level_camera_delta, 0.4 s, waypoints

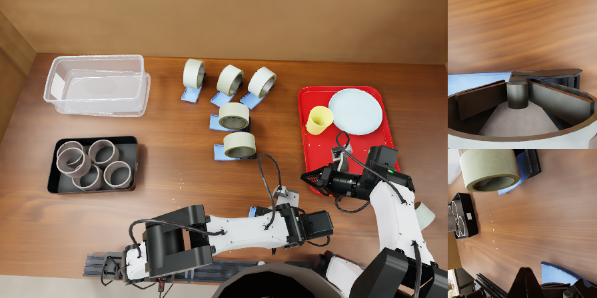R 220 757 237, -70 62 36, 59 78 -20, 0. L 150 846 131, 6 96 28, 97 1 -24, 92. Camera 908, 0 92 39, 100 0 0

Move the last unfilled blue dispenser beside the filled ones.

R500501500500500500500 L502500498498501500501
